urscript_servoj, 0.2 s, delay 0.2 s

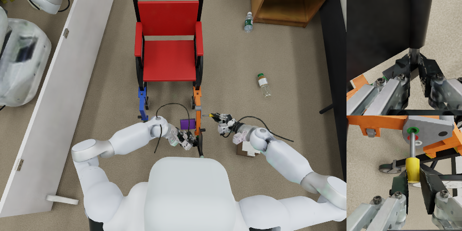R joints -26 24 -40 96 -11 14 -5, 491 -168 270, 55 66 -51, 63 7 77, 16. L joints 18 -59 48 -83 14 -19 39, 349 -103 170, -12 -74 -67, -63 57 -52, 12. Camera 45 21 1440, 35 2 -94, 6 -100 0
servoj([-0.4485, 0.4108, -0.6918, 1.6767, -0.1925, 0.2416, -0.0850]) # right
rq_move(215) # right
servoj([0.3066, -1.0317, 0.8464, -1.4559, 0.2489, -0.3276, 0.6864]) # left
rq_move(224) # left

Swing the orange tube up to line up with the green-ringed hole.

servoj([-0.4470, 0.4307, -0.6944, 1.6991, -0.1978, 0.2023, -0.0930]) # right
rq_move(255) # right
servoj([0.3061, -1.0317, 0.8463, -1.4559, 0.2488, -0.3269, 0.6881]) # left
rq_move(255) # left
